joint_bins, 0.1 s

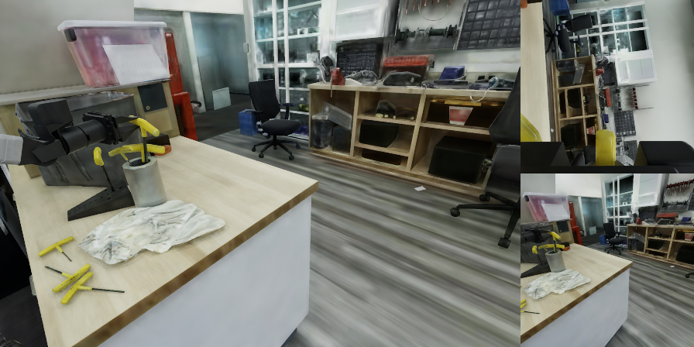R joints 2 129 100 29 -4 -83, 676 -2 282, 99 12 2, -1 -12 99, 19. Camera 186 -645 442, 80 41 -44, 43 -90 -7

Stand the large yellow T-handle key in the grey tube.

128 128 128 128 128 128 0
